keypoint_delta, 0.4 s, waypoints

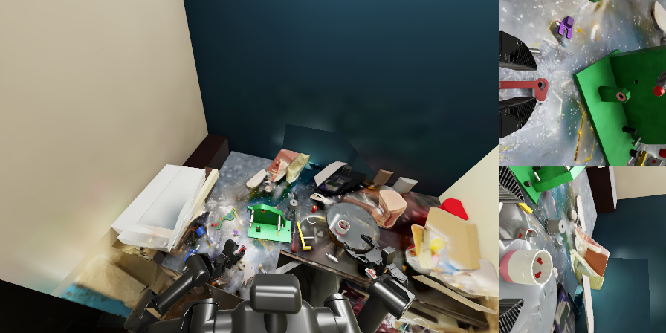R 521 986 456, -35 26 90, 93 0 37, 105. L -65 1159 463, 42 66 62, 82 1 -57, 33. Camera 1192, 0 71 70, 100 0 0

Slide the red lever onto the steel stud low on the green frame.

L504505505498500503505500498
